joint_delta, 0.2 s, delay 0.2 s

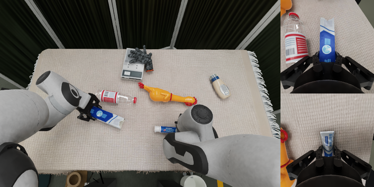R joints 1 9 5 -159 -3 167 58, 380 -206 24, 0 0 -100, -100 8 0, 36. L joints -8 19 12 -136 -40 136 102, 451 223 36, -14 -39 -91, -94 35 0, 52. Camera 239 -12 849, 38 1 -93, 4 -100 0

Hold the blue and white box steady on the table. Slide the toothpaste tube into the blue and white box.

R568446522500488437661464 L500500500499499501500460
